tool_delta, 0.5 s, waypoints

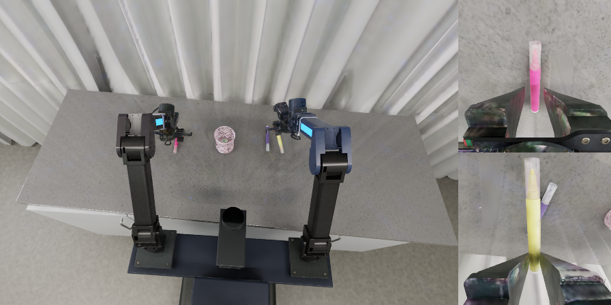R 217 899 575, -23 87 45, -95 -11 -28, 14. L -237 980 569, 1 96 27, -100 0 6, 26. Camera 1015, 1 89 45, 100 -1 0

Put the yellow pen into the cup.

R428647438478433485486 L451486445500503500501
